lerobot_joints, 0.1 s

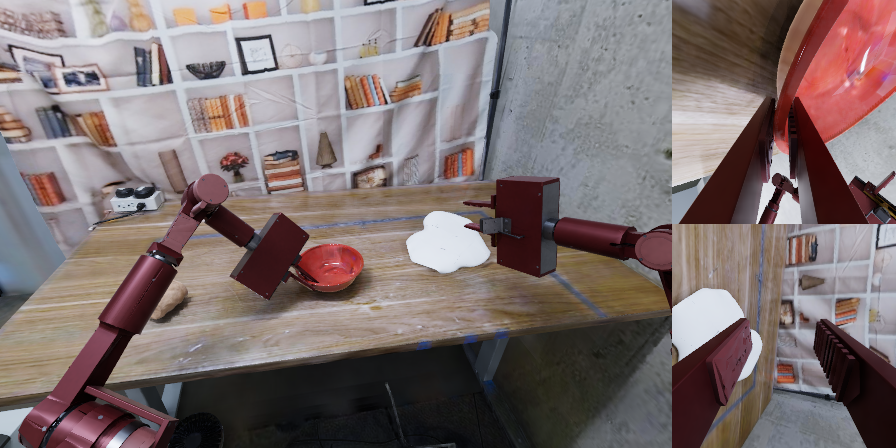R joints 161 -62 -98 -94 51 71 -97, 753 -283 205, 86 42 -30, 27 13 95, 41. L joints 3 103 -77 -49 -48 94 -77, 727 54 42, 6 -69 -72, 68 -50 53, 7. Base. Camera 175 0 524, 86 0 -51, 0 -100 0
{"right_j1.pos": 160.8, "right_j2.pos": -61.8, "right_j3.pos": -98.3, "right_j4.pos": -94.2, "right_j5.pos": 50.9, "right_j6.pos": 70.7, "right_j7.pos": -96.9, "right_grip.pos": 45, "left_j1.pos": 2.9, "left_j2.pos": 103.1, "left_j3.pos": -76.7, "left_j4.pos": -48.8, "left_j5.pos": -47.6, "left_j6.pos": 94.5, "left_j7.pos": -77.5, "left_grip.pos": 8, "forward.pos": 0.0, "left.pos": 0.0, "turn_left.pos": 0.0}

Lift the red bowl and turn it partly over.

{"right_j1.pos": 160.8, "right_j2.pos": -61.7, "right_j3.pos": -98.3, "right_j4.pos": -94.2, "right_j5.pos": 50.9, "right_j6.pos": 70.7, "right_j7.pos": -96.9, "right_grip.pos": 44, "left_j1.pos": 3.5, "left_j2.pos": 103.1, "left_j3.pos": -75.3, "left_j4.pos": -52.5, "left_j5.pos": -45.4, "left_j6.pos": 94.8, "left_j7.pos": -78.6, "left_grip.pos": 0, "forward.pos": 0.0, "left.pos": 0.0, "turn_left.pos": 0.0}
